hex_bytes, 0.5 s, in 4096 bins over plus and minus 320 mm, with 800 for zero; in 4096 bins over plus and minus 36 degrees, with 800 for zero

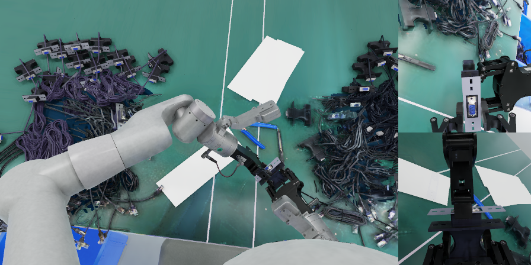R 207 773 203, -37 35 86, 66 -55 51, 40. L 169 746 217, 72 66 -22, 22 -51 -83, 22. Camera 879, 0 92 40, 100 0 0

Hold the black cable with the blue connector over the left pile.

8017FE7FF800800800FFF7FC7FF81B800800800D91
